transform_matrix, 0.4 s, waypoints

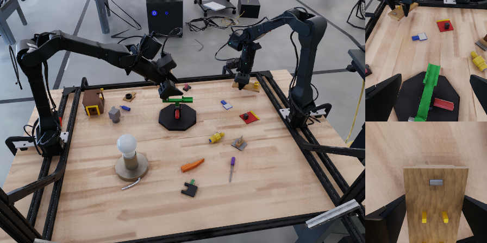R 263 -322 43, -2 4 -100, 89 -45 -4, 60. L 116 -4 168, 7 -76 -64, -100 -8 -2, 79. Camera -659 95 726, 72 -11 -69, -15 -99 0
right matrix: 0.451 0.892 -0.022 0.263 0.892 -0.450 0.045 -0.322 0.030 -0.040 -0.999 0.043; gripper: 0.060
left matrix: 0.034 -0.997 0.075 0.116 -0.642 -0.079 -0.762 -0.004 0.766 -0.022 -0.643 0.168; gripper: 0.079

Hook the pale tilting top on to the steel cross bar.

right matrix: 0.519 0.854 -0.029 0.258 0.853 -0.515 0.083 -0.315 0.056 -0.068 -0.996 0.047; gripper: 0.019
left matrix: 0.084 -0.987 0.138 0.109 -0.613 -0.160 -0.774 -0.028 0.786 -0.020 -0.618 0.178; gripper: 0.080
